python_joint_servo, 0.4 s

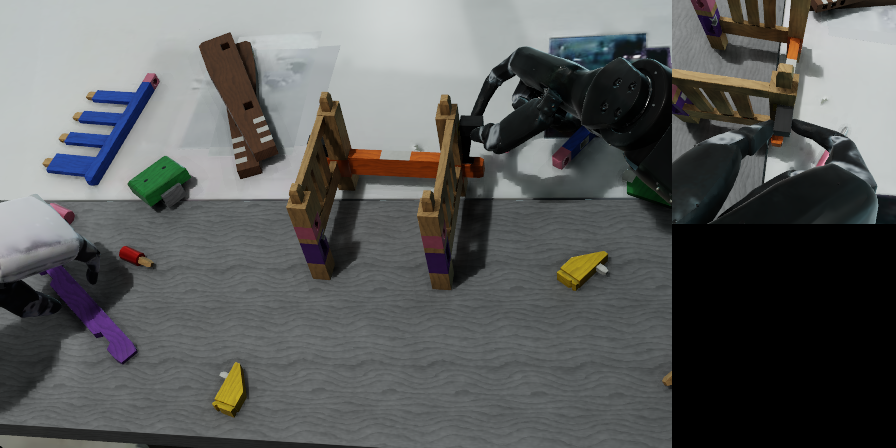R joints -60 -36 62 28 26 12 10, 567 -92 89, -4 72 -69, 99 10 5, 12, tips 3 93 172, 5 131 183, -7 91 119, -28 92 121, -46 95 119. L joints -25 59 -32 -10 43 -8 -29, 408 295 28, 0 0 -100, 78 -62 0, 34, tips 14 101 164, 16 159 170, 22 103 108, 41 105 108, 58 110 105. Camera -27 -184 720, 58 25 -77, 16 -97 -19
right.servo_j([-1.044, -0.624, 1.081, 0.486, 0.454, 0.206, 0.176])
right.gripper.move(0.012)
right.move_thumb(0.003, 0.093, 0.172)
right.move_index(0.005, 0.131, 0.183)
right.move_middle(-0.007, 0.091, 0.119)
right.move_ring(-0.028, 0.092, 0.121)
right.move_little(-0.046, 0.095, 0.119)
left.servo_j([-0.442, 1.027, -0.551, -0.179, 0.751, -0.146, -0.503])
left.gripper.move(0.034)
left.move_thumb(0.014, 0.101, 0.164)
left.move_index(0.016, 0.159, 0.170)
left.move_middle(0.022, 0.103, 0.108)
left.move_ring(0.041, 0.105, 0.108)
left.move_little(0.058, 0.110, 0.105)

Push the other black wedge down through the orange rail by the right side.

right.servo_j([-1.021, -0.614, 1.097, 0.475, 0.427, 0.204, 0.129])
right.gripper.move(0.000)
right.move_thumb(0.003, 0.092, 0.172)
left.gripper.move(0.039)
left.move_thumb(0.014, 0.102, 0.164)
left.move_index(0.016, 0.158, 0.170)
